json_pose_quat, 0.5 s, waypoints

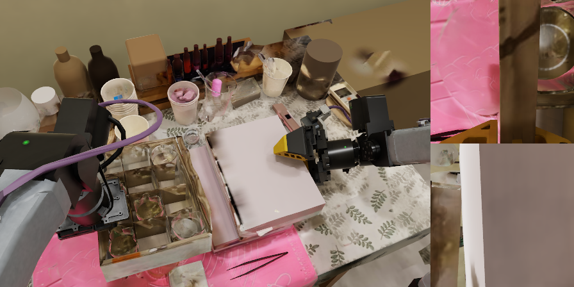R 343 -171 87, 34 89 -31, -1 -32 -95, 92. L 290 184 160, 20 5 -98, -2 -100 -6, 4. Camera 14 77 693, 55 -17 -82, -30 -95 0
{"right": {"position": [0.343, -0.171, 0.087], "rotation": [0.573, -0.801, 0.105, -0.137], "gripper": 0.092}, "left": {"position": [0.290, 0.184, 0.160], "rotation": [0.027, -0.994, 0.011, -0.101], "gripper": 0.004}}

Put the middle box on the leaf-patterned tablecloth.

{"right": {"position": [0.341, -0.170, 0.079], "rotation": [0.564, -0.807, 0.106, -0.140], "gripper": 0.093}, "left": {"position": [0.309, 0.177, 0.173], "rotation": [0.006, -0.989, -0.006, -0.147], "gripper": 0.000}}
